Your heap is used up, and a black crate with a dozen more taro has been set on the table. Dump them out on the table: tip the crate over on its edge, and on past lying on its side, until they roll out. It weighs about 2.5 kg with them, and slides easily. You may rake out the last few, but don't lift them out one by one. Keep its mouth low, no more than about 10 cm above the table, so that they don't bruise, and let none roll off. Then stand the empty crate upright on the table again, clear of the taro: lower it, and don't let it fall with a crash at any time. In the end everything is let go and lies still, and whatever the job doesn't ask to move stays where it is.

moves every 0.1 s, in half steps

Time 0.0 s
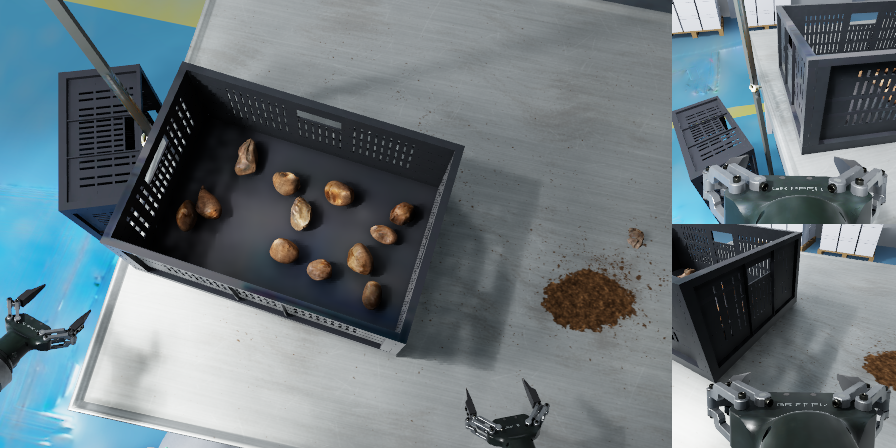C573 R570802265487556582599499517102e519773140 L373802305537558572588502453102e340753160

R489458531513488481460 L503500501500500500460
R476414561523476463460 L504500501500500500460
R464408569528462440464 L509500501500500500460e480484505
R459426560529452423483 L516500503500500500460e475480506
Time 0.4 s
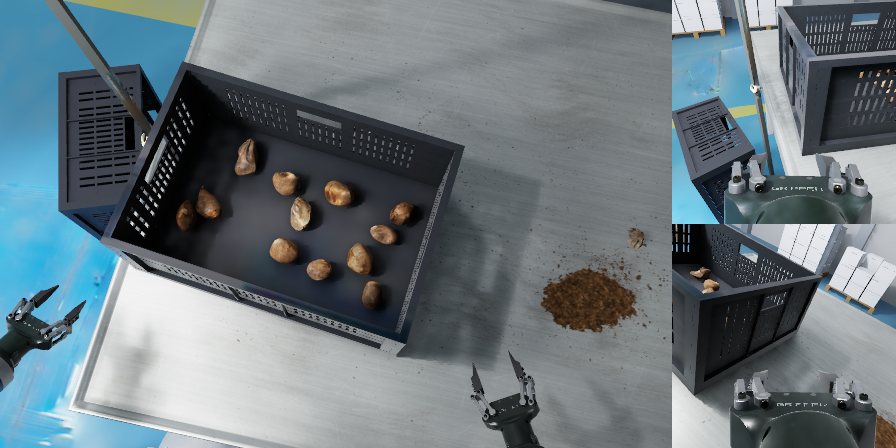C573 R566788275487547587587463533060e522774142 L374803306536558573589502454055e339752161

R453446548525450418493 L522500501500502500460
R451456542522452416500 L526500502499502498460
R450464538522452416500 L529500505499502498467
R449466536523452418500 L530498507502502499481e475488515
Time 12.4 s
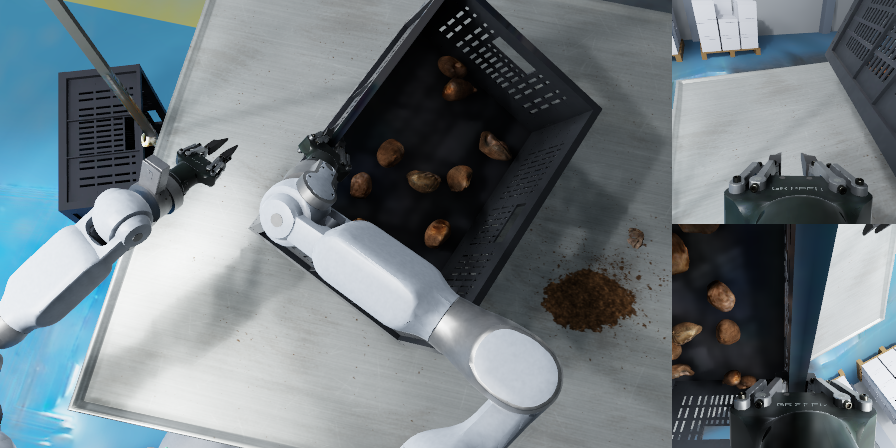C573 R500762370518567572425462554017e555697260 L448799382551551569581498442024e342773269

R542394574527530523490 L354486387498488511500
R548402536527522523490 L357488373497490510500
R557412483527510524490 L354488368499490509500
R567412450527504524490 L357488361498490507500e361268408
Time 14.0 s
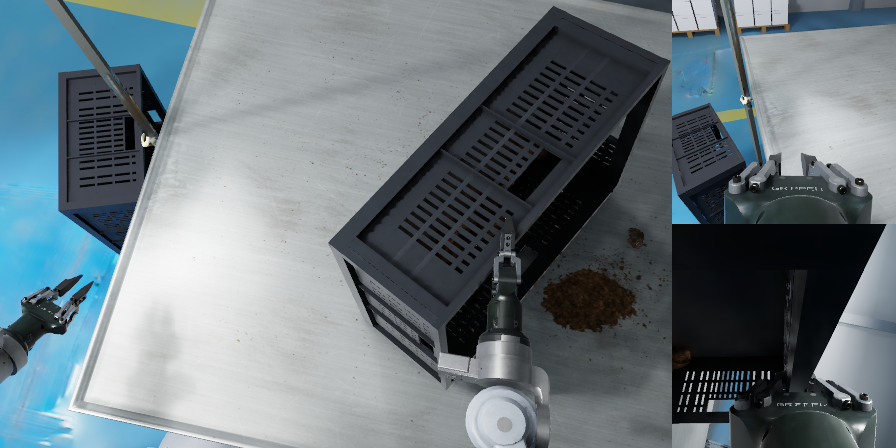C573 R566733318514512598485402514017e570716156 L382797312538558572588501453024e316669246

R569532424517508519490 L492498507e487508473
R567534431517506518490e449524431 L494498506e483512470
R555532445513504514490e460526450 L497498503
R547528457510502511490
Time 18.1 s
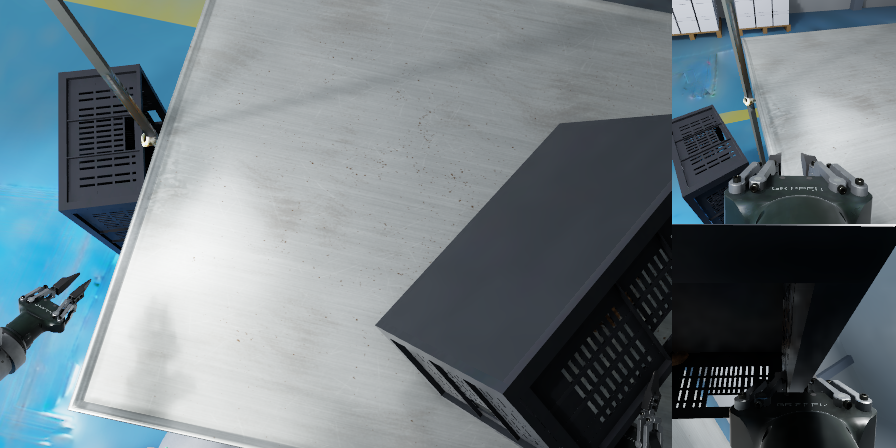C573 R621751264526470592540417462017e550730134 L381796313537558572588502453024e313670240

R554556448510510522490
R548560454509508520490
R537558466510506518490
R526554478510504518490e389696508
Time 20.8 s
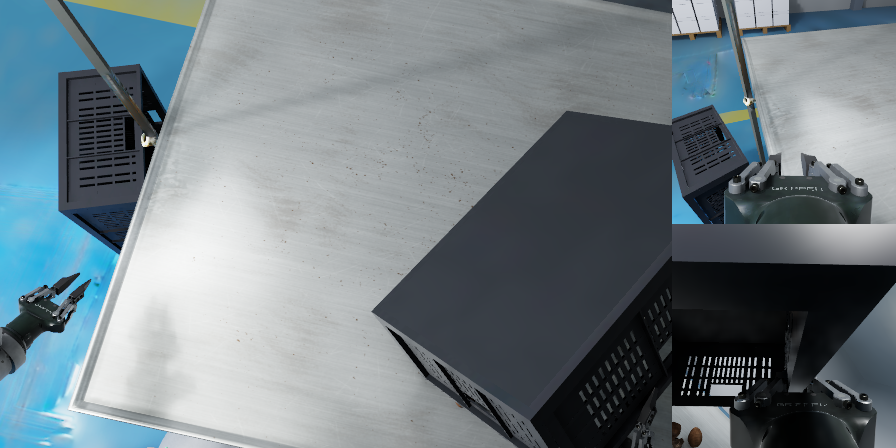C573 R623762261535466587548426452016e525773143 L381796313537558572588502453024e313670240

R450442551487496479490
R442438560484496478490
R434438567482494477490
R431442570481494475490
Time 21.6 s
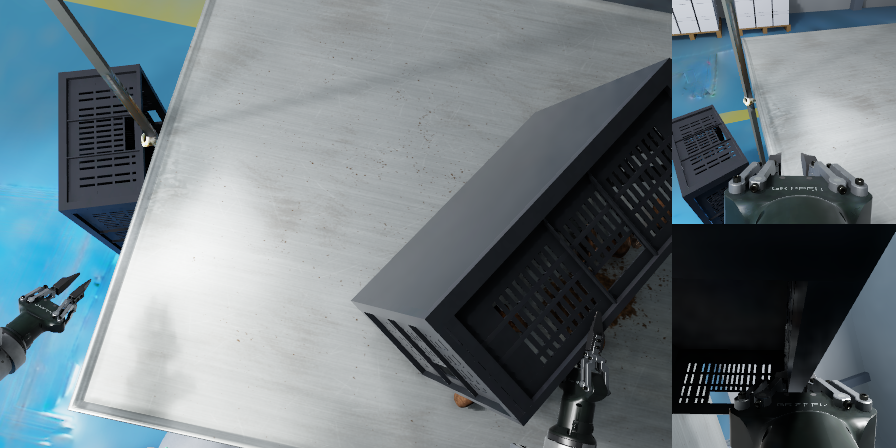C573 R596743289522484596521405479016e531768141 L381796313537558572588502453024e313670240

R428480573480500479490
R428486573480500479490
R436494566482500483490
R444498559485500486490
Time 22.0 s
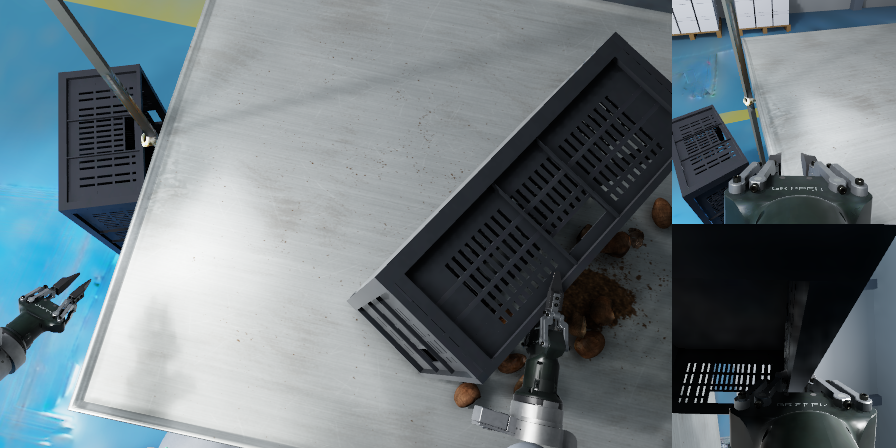C573 R582740303520495598507400493016e540764145 L381796313537558572588502453024e313670240

R459502546488500489490
R468504536491500492490
R476502527494500494490
R481500524494500494490
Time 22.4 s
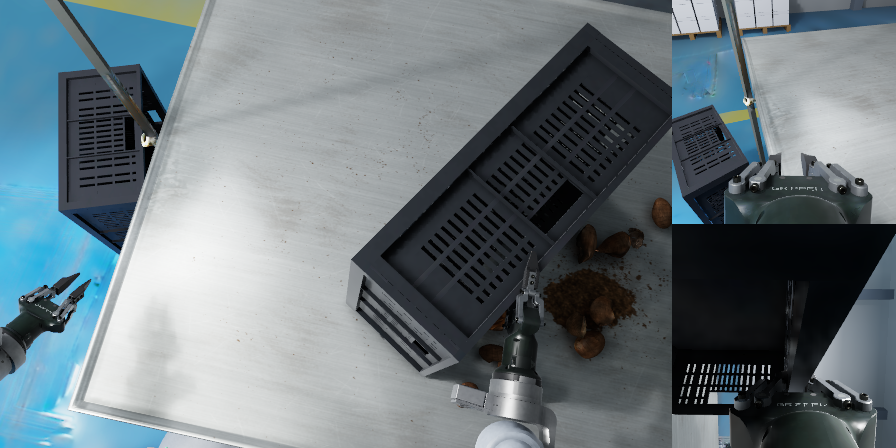C573 R575740309520500598501400500016e547761148 L381796313537558572588502453024e313670240

R473488532491502492490
R462478543490500489490
R442468558487498486490
R431466570483498482490
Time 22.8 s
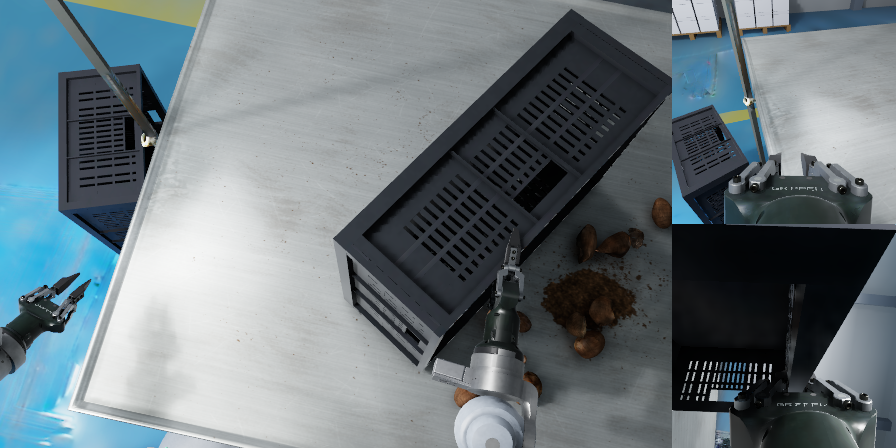C573 R566736319522508597491401510016e561749160 L381796313537558572588502453024e313670240

R419466578480498479490
R415470584478498478490
R425478576478494478490e564132643
R457490548484500478490e518266597
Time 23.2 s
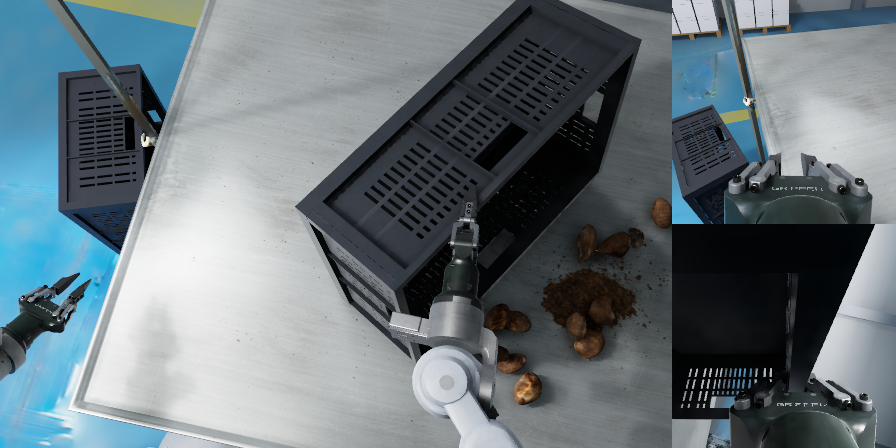C573 R551731333520518596480405522016e580708182 L381796313537558572588502453024e313670240

R459490552484494478490e502406592
R465494541490496489490e509508564
R484496522496500495490
R502498506501506502490
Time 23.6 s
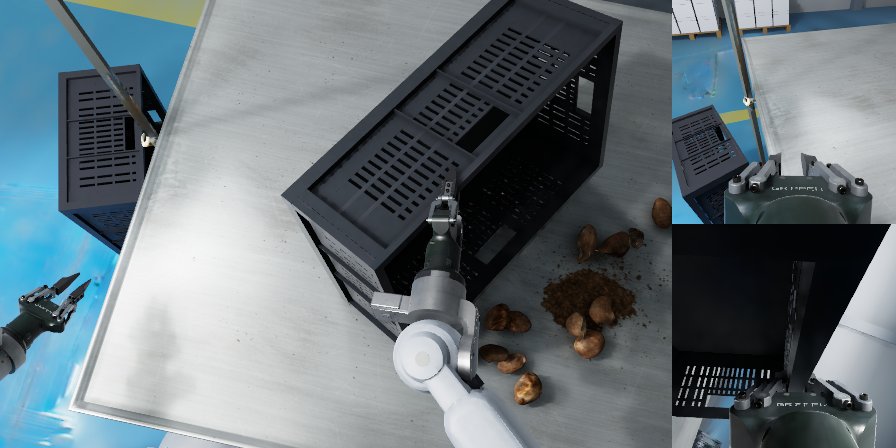C573 R545730339519523596471408527017e581702194 L381796313537558572588502453024e313670240

R503500503503510501490e507598514
R479500526496510495490e505632570
R459498548492508490490e496622620
R452500557490508491490e490594632
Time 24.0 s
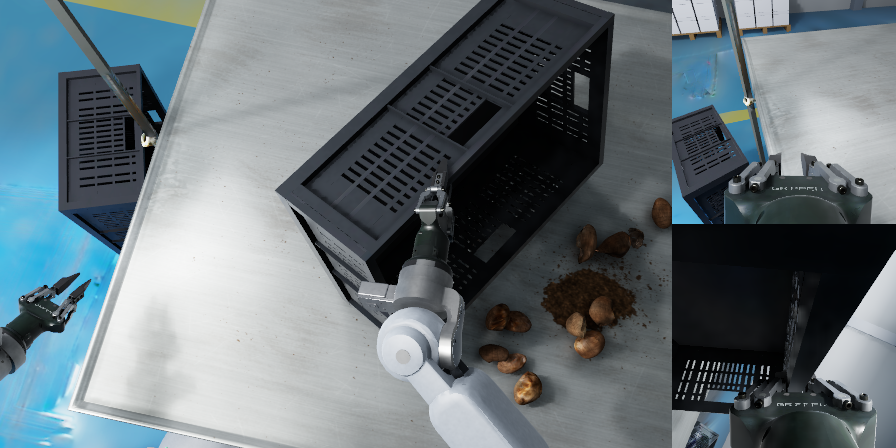C573 R541730344524525594465412532017e581714203 L381796313537558572588502453024e313670240

R454502556490506495490e485564623
R471504533
R493504511
R503504503
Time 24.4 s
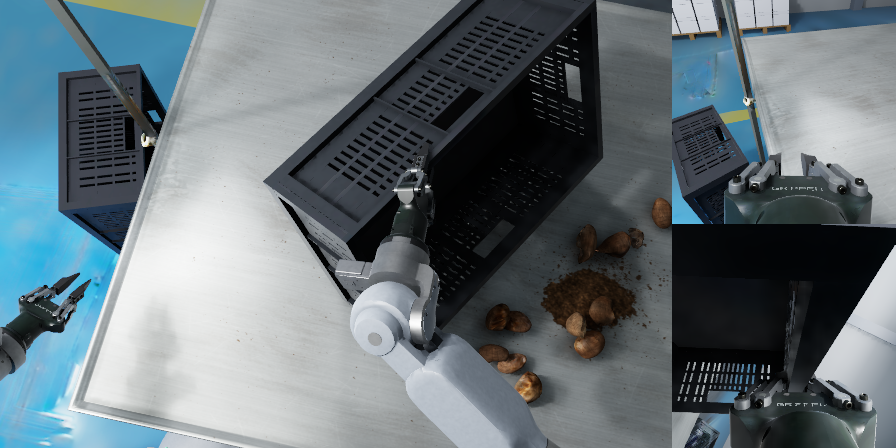C573 R535730349525527593464414535016e580721217 L381796313537558572588502453024e313670240

R503504503
R503504503
R503504503
R503504503
R503504503
R503504503
R503504503
R503504503
R503504503
R503504503
R489504512
R476504523498500501490
R457508542492498496490
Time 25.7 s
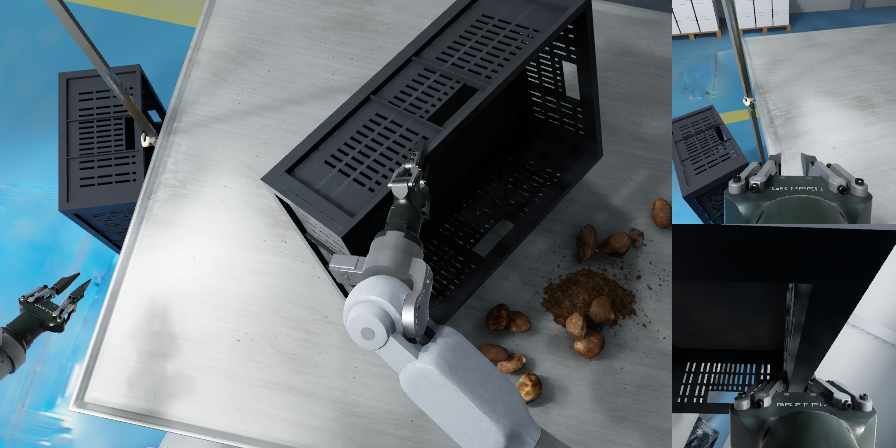C573 R533730352526528592463415537016e578721223 L381796313537558572588502453024e313670240

R443512557486498490490
R426520574482498483490e450458627
R416526583479500482490e435448636
R415534586478500480490
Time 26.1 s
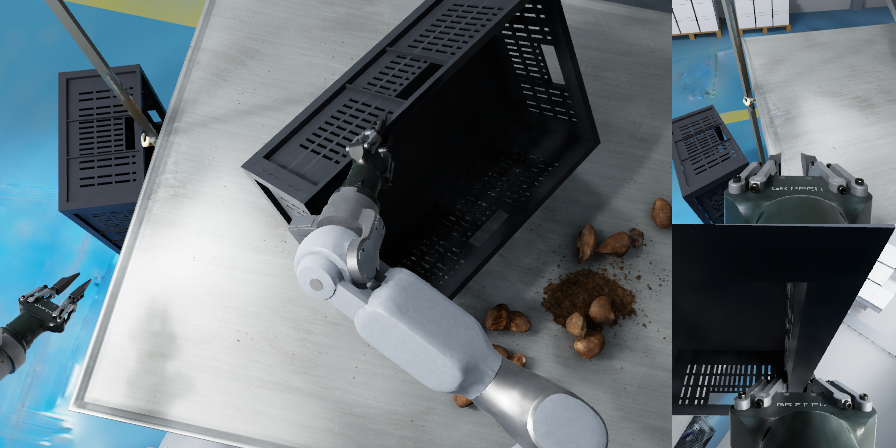C573 R518734366530537588453426547016e567715247 L381796313537558572588502453024e313670240

R415540586478500478490
R417550585478500478490
R420554582478500478490
R433558576478500480490
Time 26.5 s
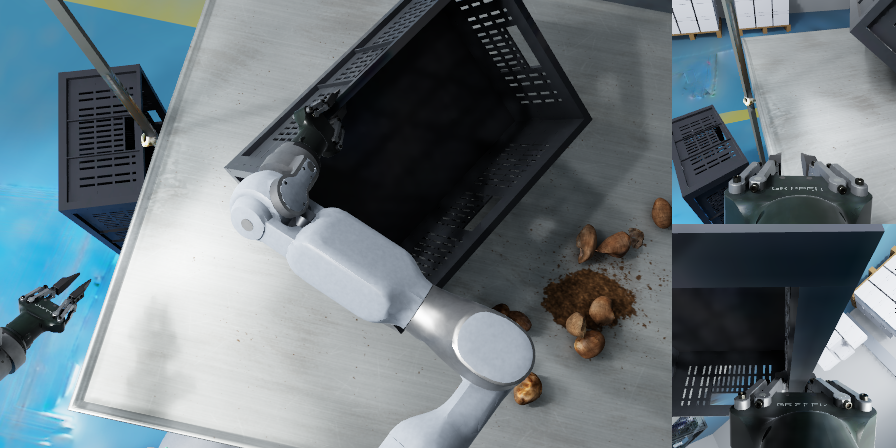C573 R500746381535547581440445558017e547711269 L381796313537558572588502453024e313670240

R444556572481502481490
R466556554481504481490e406478553
R477560537481504481490e417478541
R499564522482504479490
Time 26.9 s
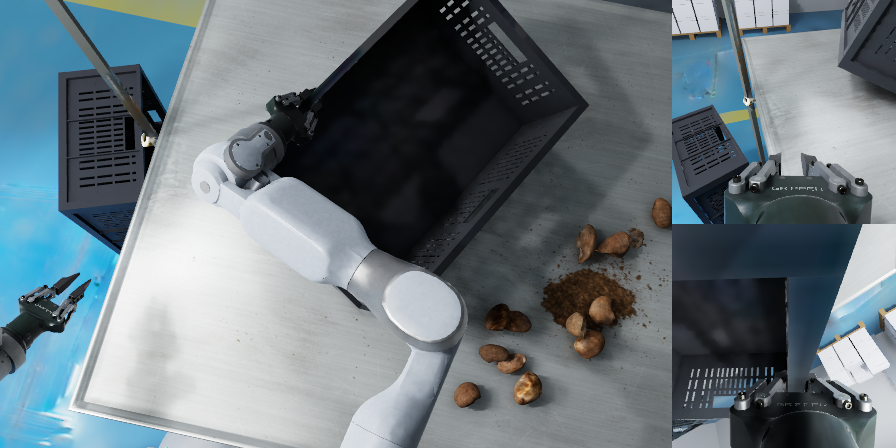C573 R492760388542553573434463565017e530709279 L381796313537558572588502453024e313670240

R508566512482504479490
R515574499483502481490
R519578494483502481490e458500514
R521574493483502482490e460494514
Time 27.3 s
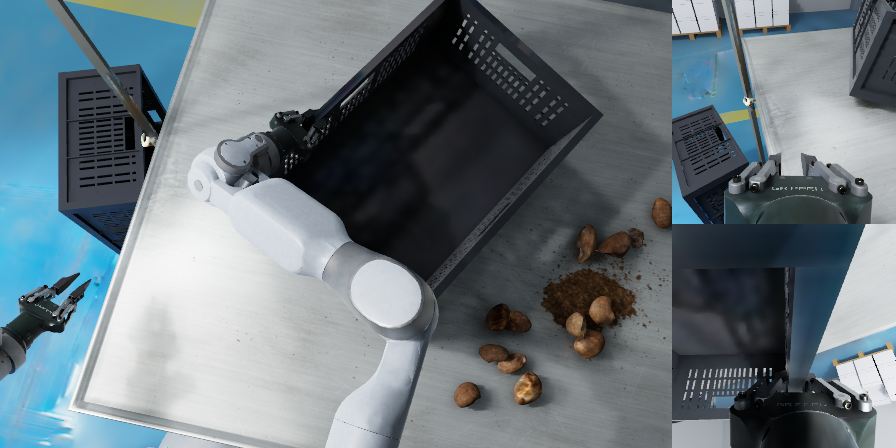C573 R494778387551557564430484570017e521712283 L381796313537558572588502453024e313670240

R521562495488502483490
R515542501494500487490
R511536501495500491490
R506518506496502495490e475492506
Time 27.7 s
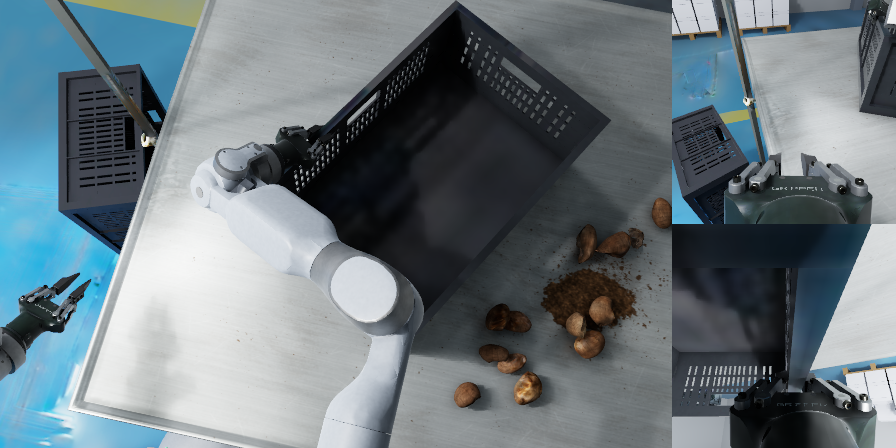C573 R498790385558556559429500570016e516715284 L381796313537558572588502453024e313670240

R504512507e477484506
R503508503
R500500500500500500490
R500500500
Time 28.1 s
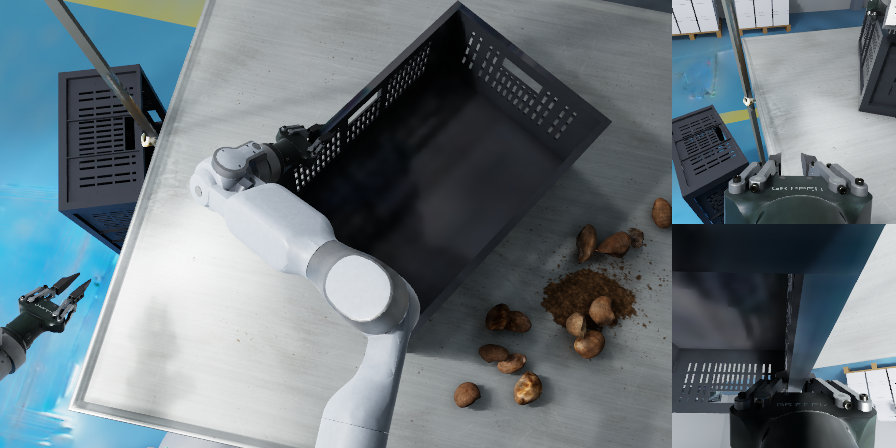C573 R498790385559555559428501570016e514715285 L381796313537558572588502453024e313670240

R498492501
R497492503
R499494503
R498494505
R498494505
R498494505501502502540
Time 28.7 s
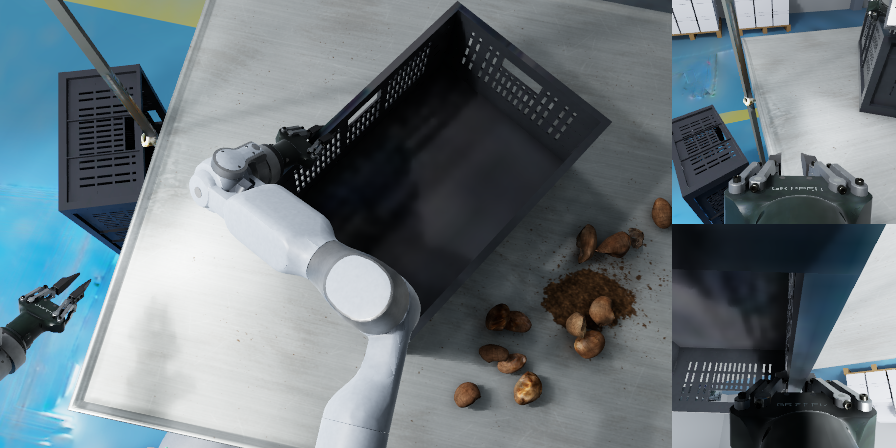C573 R498790384559556559428502570016e514714285 L381796313537558572588502453024e313670240

R498494505501502502540
R498494505503500503540
R495496504503498503530
R496498501501500502517
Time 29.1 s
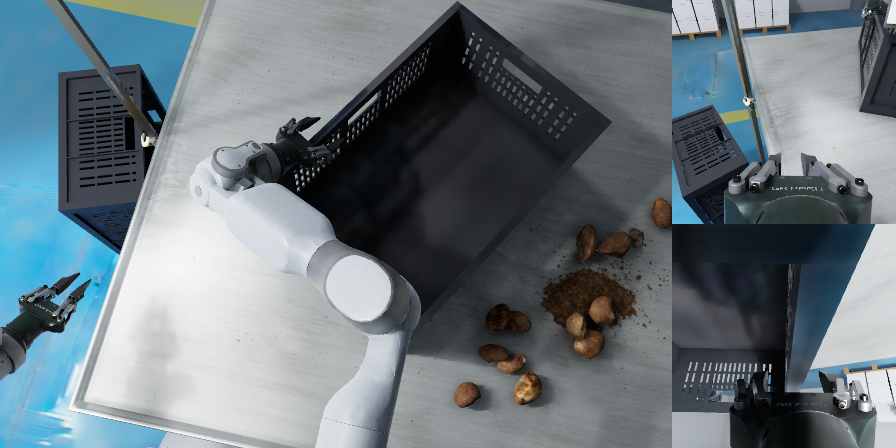C573 R498790384559556559429501570062e515714285 L381796313537558572588502453024e313670240

R499498503500500500508
hold
hold
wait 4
R499478496
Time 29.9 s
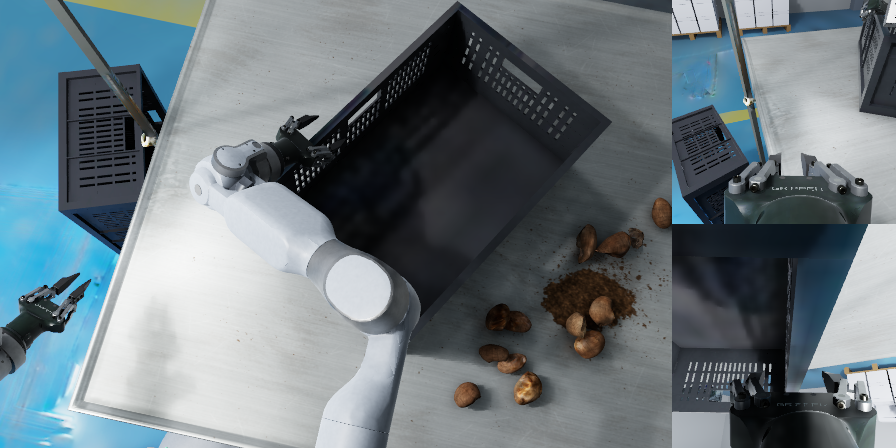C573 R498789385559556559429501570070e515713285 L381796313537558572588502453024e313670240

R498456494
R499440490
R501436485e508438493
R503436472e513428489
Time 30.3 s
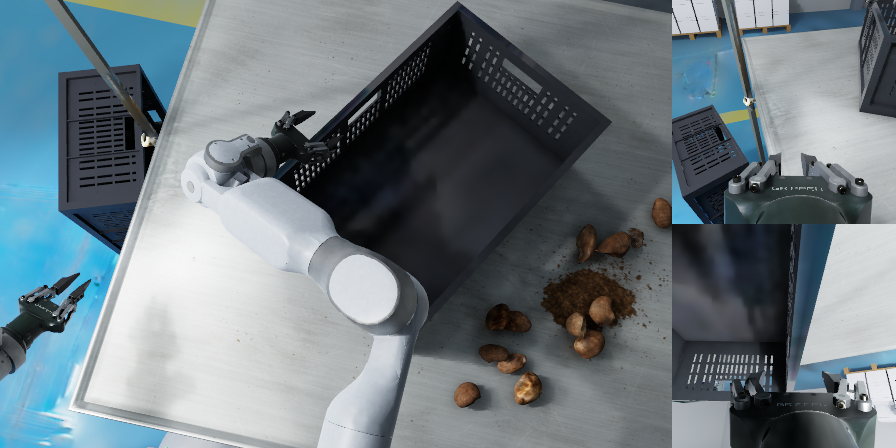C573 R497780382558557558429501570070e516706284 L381796313537558572588502453024e313670240

R508428468
R512436447
R512440435
R511450416e532416464
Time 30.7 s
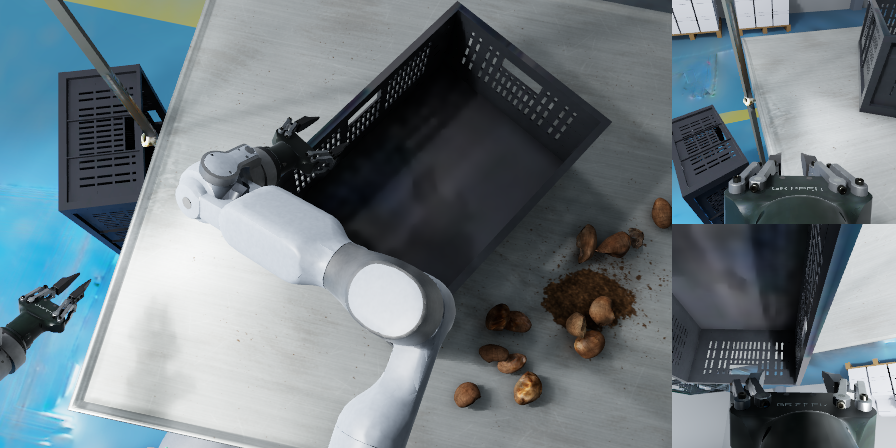C573 R499765370559556558429501570070e523691279 L381796313537558572588502453024e313670240

R516458404e523398456
R525466392
R529478380
R518492422e509444465
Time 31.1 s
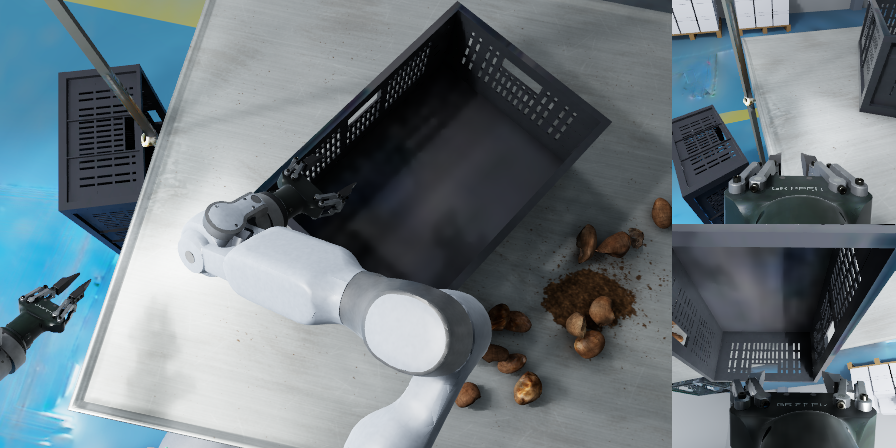C573 R502759350558556559429501570070e528675270 L381796313537558572588502453024e313670240

R508496474e499474485
R506500500
hold
hold
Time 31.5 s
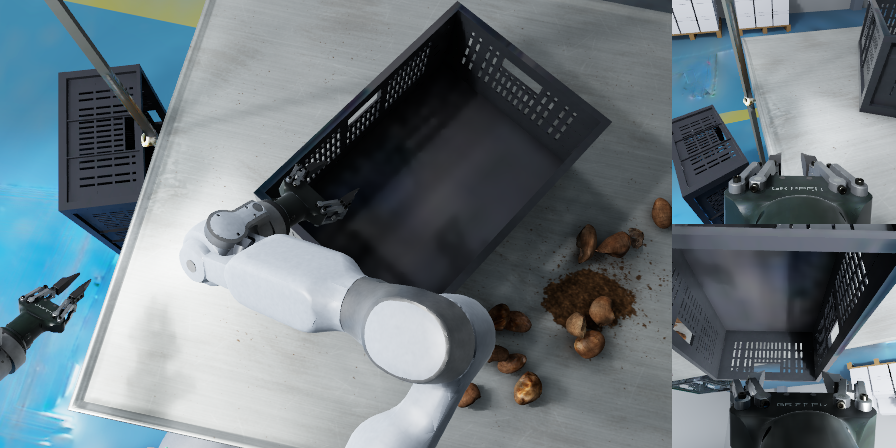C573 R503759348558556559428501570070e528672269 L381796313537558572588502453024e313670240

hold
hold
hold
hold
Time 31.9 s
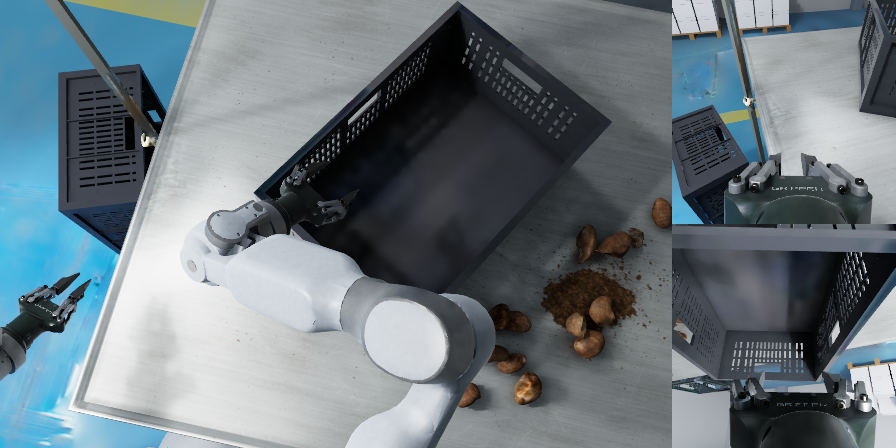C573 R503759348559556559428501570070e528672269 L381796313537558572588502453024e313670240

hold
hold
hold
hold
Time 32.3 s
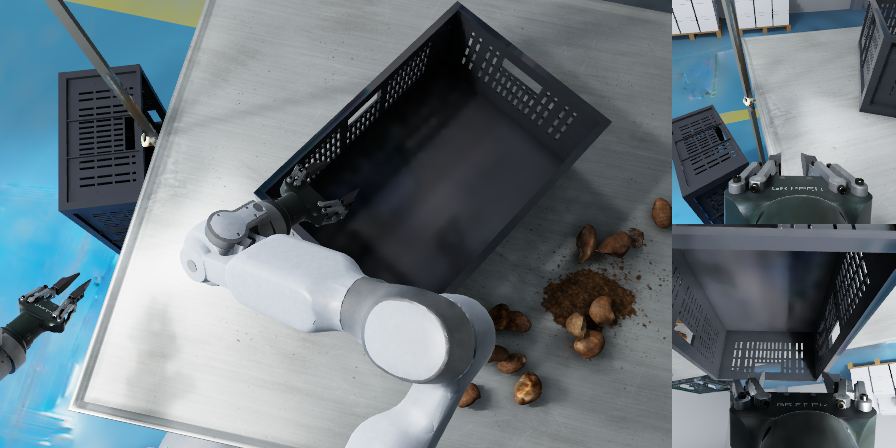C573 R503759348559556559428501570070e528672269 L381796313537558572588502453024e313670240

hold
hold
hold
hold
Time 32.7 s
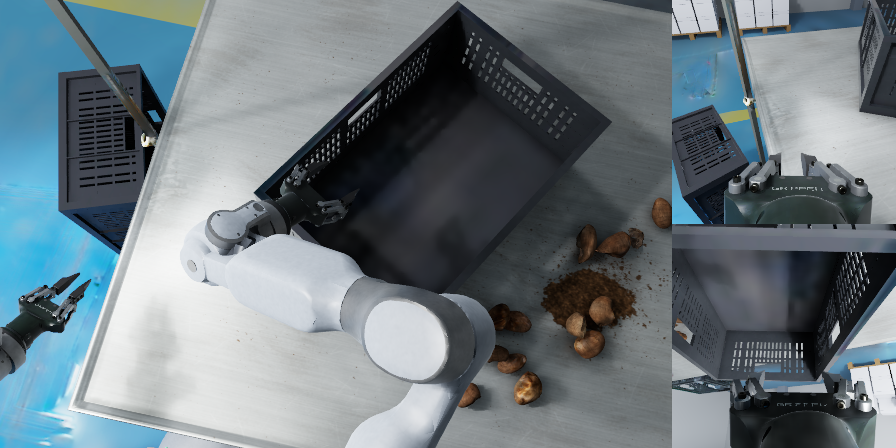C573 R503759348559556559429501570070e528672269 L381796313537558572588502453024e313670240

done
